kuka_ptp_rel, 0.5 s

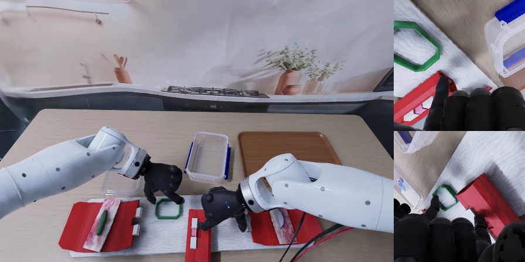R joints -32 -34 0 -109 -96 -34 -16, 342 -75 86, 9 -14 -99, -5 -99 14, 92, tips -44 -95 208, -35 -213 200, -10 -146 111, 0 -145 100, 18 -139 91. L joints 33 -50 -10 -78 101 -46 40, 403 79 76, -23 2 -97, 2 -100 -3, 65, tips -5 105 211, 3 184 204, -2 137 116, 12 137 103, 26 136 94. Camera 84 -9 698, 69 0 -72, -1 -100 0

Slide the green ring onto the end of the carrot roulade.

R: GRIP(94.0)
L: PTP_REL {A1 -7.95, A2 -12.39, A3 12.04, A4 24.92, A5 1.98, A6 -3.54, A7 23.43}
L: GRIP(66.0)
